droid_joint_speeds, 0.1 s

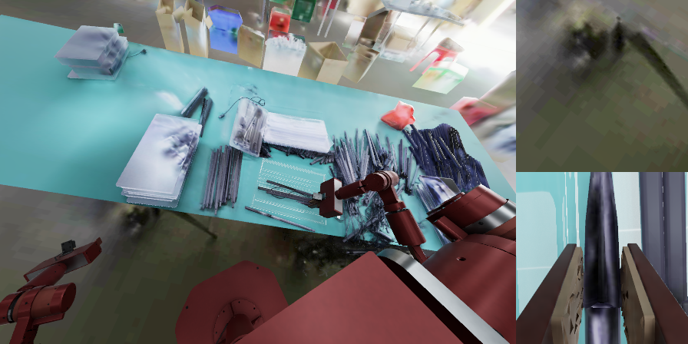R joints 97 -55 -70 -102 54 90 -57, 327 -463 48, 22 26 -94, 77 -64 1, 13. L joints 62 90 -74 -78 8 52 -20, 550 395 -26, 61 -1 -79, 0 -100 2, 74. Base. Head -28 60. Camera 218 -36 742, 42 -34 -84, -44 -89 13

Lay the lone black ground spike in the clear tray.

[-0.06, -0.08, -0.08, 0.23, -0.08, -0.27, -0.18, 1.00, 0.00, 0.00, 0.00, 0.00, 0.00, 0.00, 0.00, 0.00, 0.000, 0.000, 0.00, 0.00, 0.00]
